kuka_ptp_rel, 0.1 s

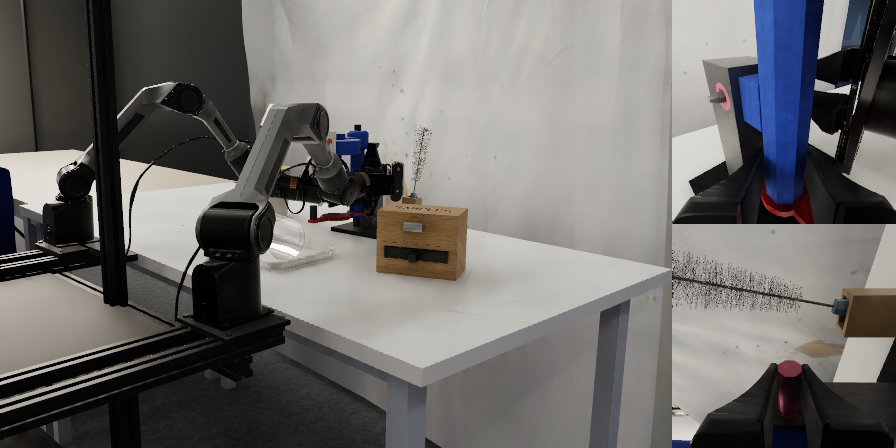R joints 23 144 -100 18 -41 77, 609 -1 133, 95 31 -1, -1 1 -100, 18. L joints -21 135 -77 26 -48 -18, 553 50 87, 80 -58 -16, -59 -81 0, 32. Camera -523 -1103 349, 65 73 -20, 75 -66 0

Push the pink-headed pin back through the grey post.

R: PTP_REL {A1 0.06, A2 0.02, A3 -0.07, A4 0.11, A5 0.00, A6 -0.10}
R: GRIP(39.7)
L: GRIP(0.0)
